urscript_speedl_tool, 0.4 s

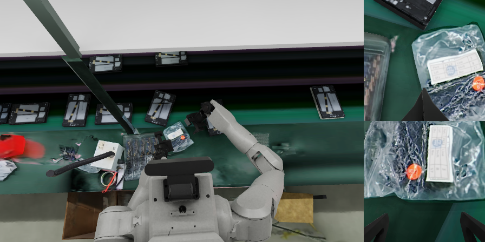R 37 1234 454, -50 81 -30, -51 1 86, 80. L -119 1234 364, 5 76 65, 95 -23 20, 0. Camera 1296, -1 93 38, 100 2 0

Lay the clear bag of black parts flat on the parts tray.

speedl(in_tool([-0.008, 0.000, 0.025, 0.00, 0.00, 0.00]), a=5) # right
rq_move(24) # right
speedl(in_tool([-0.023, -0.003, 0.017, 0.00, 0.00, 0.00]), a=5) # left
rq_move(255) # left
